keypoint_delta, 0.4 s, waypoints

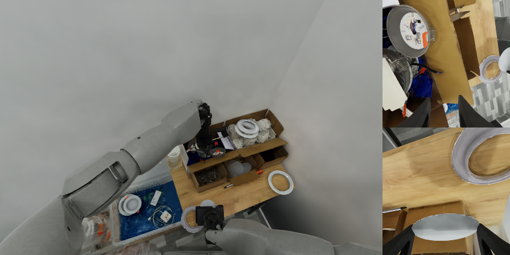R 78 892 170, 0 88 47, -100 1 -2, 68. L 68 758 400, 16 95 -26, 4 -27 -96, 29. Base. Camera 998, 0 83 56, 100 0 0

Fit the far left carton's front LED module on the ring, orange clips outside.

R454527481490499499510498501 L557503519501498496502500505 B500500500
